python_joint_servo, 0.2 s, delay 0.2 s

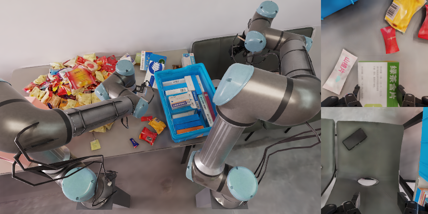R joints 66 -74 91 -116 -84 -36, 641 -417 223, 17 3 -98, -21 98 -1, 66. L joints 53 -84 125 -129 -86 -114, 435 165 77, 1 7 -100, -97 23 1, 62. Camera -112 -16 993, 50 2 -87, 0 -100 -2
right.servo_j([1.148, -1.283, 1.591, -2.021, -1.473, -0.621])
right.gripper.move(0.066)
left.servo_j([0.931, -1.464, 2.181, -2.255, -1.509, -1.982])
left.gripper.move(0.062)

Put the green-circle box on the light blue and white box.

left.servo_j([0.930, -1.499, 2.160, -2.201, -1.509, -1.982])
